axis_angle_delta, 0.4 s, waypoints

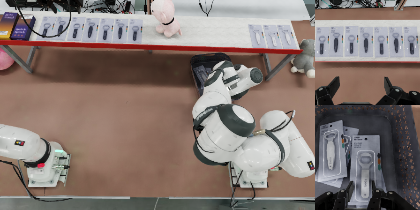R 417 -436 27, 37 9 -92, 20 -98 -2, 40. L 461 310 520, 24 0 -97, -2 -100 0, 88. Camera -165 -25 1075, 40 -2 -92, 0 -100 2

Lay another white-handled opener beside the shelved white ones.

right position: 0.8 -0.3 -0.2; rotation: -0.29 -0.68 -0.68 2.2; gripper: 3.6
left position: 0.0 0.0 0.0; gripper: 8.9
